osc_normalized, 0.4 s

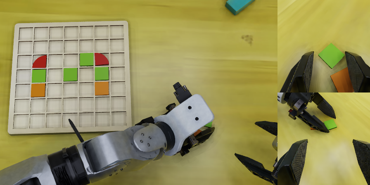R 223 -198 68, 49 69 -54, 81 -58 -1, 59. L 275 -135 10, 42 -69 -59, -86 -52 0, 41. Camera 100 -19 705, 31 0 -95, 1 -100 0

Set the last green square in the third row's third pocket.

[0.000, 0.000, 0.000, 0.000, 0.000, 0.000, -0.44, -0.003, 0.002, 0.005, -0.005, 0.001, -0.010, 0.36]
